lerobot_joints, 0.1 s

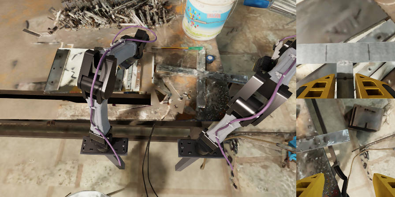R joints -46 95 89 -59 -12 -24, 297 -479 181, 44 -16 -88, -34 -94 0, 56. L joints -21 108 81 -48 -34 -68, 405 164 84, 39 44 -81, 78 -63 3, 20. Camera -197 25 803, 48 0 -88, 3 -100 1
{"right_j1.pos": -45.9, "right_j2.pos": 94.8, "right_j3.pos": 89.0, "right_j4.pos": -58.7, "right_j5.pos": -11.8, "right_j6.pos": -23.5, "right_grip.pos": 60, "left_j1.pos": -20.6, "left_j2.pos": 108.2, "left_j3.pos": 80.8, "left_j4.pos": -48.3, "left_j5.pos": -33.7, "left_j6.pos": -67.9, "left_grip.pos": 22}

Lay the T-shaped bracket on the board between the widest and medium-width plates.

{"right_j1.pos": -45.9, "right_j2.pos": 94.8, "right_j3.pos": 89.0, "right_j4.pos": -58.7, "right_j5.pos": -11.8, "right_j6.pos": -23.5, "right_grip.pos": 61, "left_j1.pos": -10.4, "left_j2.pos": 108.5, "left_j3.pos": 81.4, "left_j4.pos": -49.9, "left_j5.pos": -35.0, "left_j6.pos": -69.0, "left_grip.pos": 0}
